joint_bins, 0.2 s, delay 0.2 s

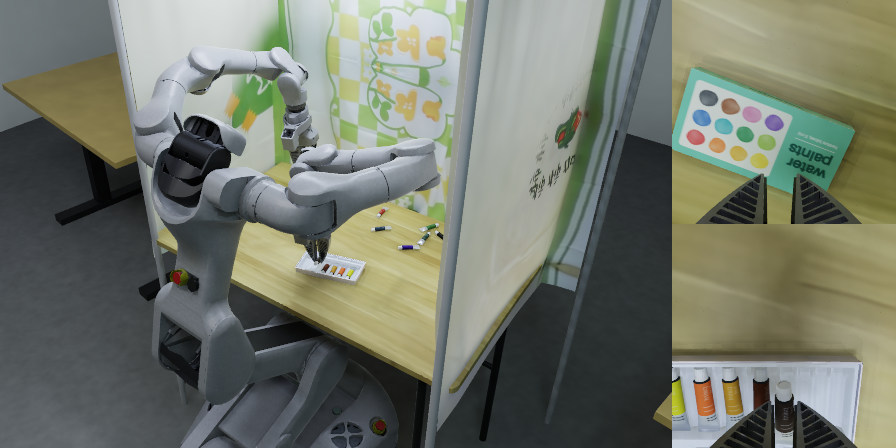R joints 24 -24 -112 -121 -23 7 69, 370 47 47, 20 7 -98, -33 94 0, 14. L joints -38 39 132 -58 9 -52 -47, 619 315 112, 15 0 -99, -33 94 -4, 19. Camera -808 -994 1235, 64 53 -56, 64 -77 0

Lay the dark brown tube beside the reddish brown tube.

135 134 119 129 132 122 120 24 128 128 128 128 128 128 128 41
